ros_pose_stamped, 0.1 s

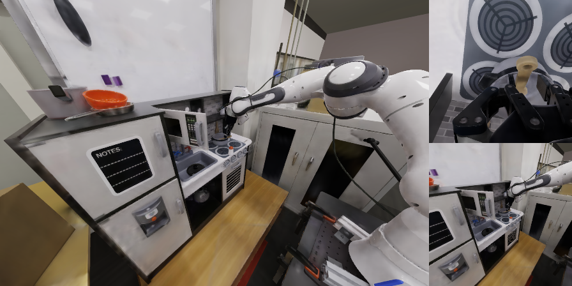R 786 -153 76, 23 7 -97, -29 96 0, 38. Camera 227 451 464, 67 -57 -48, -67 -74 -4
pose: {position: {x: 0.7858, y: -0.1525, z: 0.0762}, orientation: {x: -0.145, y: 0.982, z: 0.017, w: 0.122}}
gripper: {position: 0.0383}

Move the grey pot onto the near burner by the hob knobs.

pose: {position: {x: 0.7801, y: -0.1518, z: 0.0950}, orientation: {x: -0.146, y: 0.981, z: 0.020, w: 0.129}}
gripper: {position: 0.0385}
